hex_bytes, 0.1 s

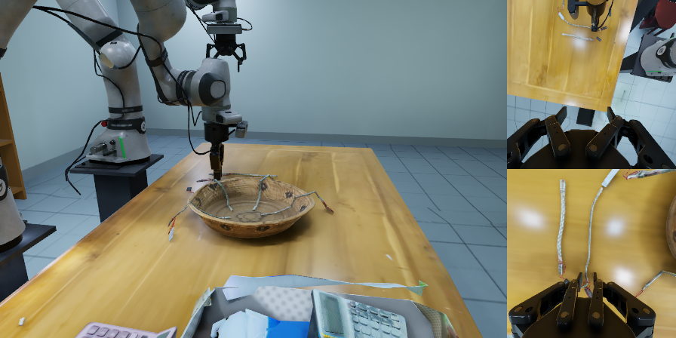R -115 371 1086, -1 100 -1, -6 -1 -100, 28. L -102 71 1421, 0 100 0, -100 0 -3, 87. Camera 391, 0 31 95, 100 0 0

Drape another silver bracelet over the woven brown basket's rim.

8047FE815809804804B0B800800800800800800076
